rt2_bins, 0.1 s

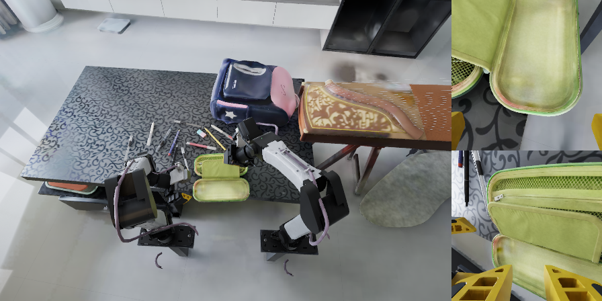R 261 3 131, 13 53 -84, 12 -85 -52, 23. L 182 167 61, 13 -76 -64, -98 -19 4, 94. Camera -175 -9 936, 52 3 -86, 5 -100 -1

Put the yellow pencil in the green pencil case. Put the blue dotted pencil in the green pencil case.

0 137 132 130 122 126 133 193 137 131 130 136 130 140 0
